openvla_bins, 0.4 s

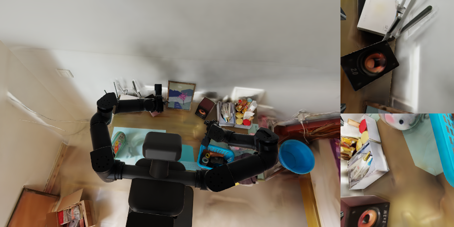R 315 85 1349, 34 -4 94, -85 -44 29, 106. L -117 -78 1410, -24 -9 97, 97 1 25, 107. Camera 1446, 2 -46 -89

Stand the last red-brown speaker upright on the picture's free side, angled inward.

128 128 128 128 128 128 255 114 133 136 113 117 184 254
